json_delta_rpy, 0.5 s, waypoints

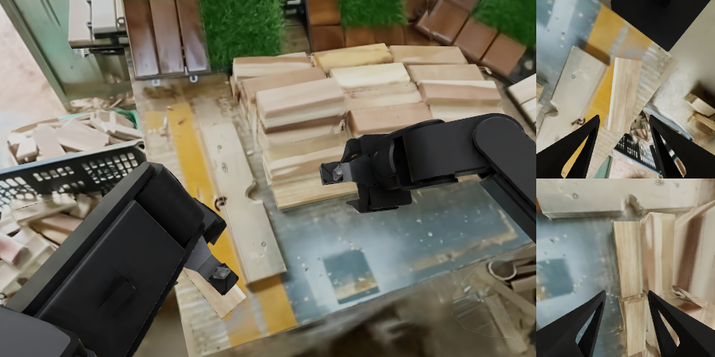R 596 -72 84, 28 19 -94, 96 -5 28, 61. L 527 191 67, -14 -20 -97, -60 80 -7, 70. Camera 392 173 583, 41 -21 -89, -23 -97 12

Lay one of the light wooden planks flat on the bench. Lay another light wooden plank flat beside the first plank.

{"right": {"position": {"x": 12.1, "y": 14.6, "z": -3.1}, "rotation": {"roll": -2.9, "pitch": 1.4, "yaw": 3.2}, "grip": 0.63}, "left": {"position": {"x": 8.4, "y": -6.9, "z": -2.1}, "rotation": {"roll": 4.1, "pitch": 0.9, "yaw": -7.2}, "grip": 0.71}}
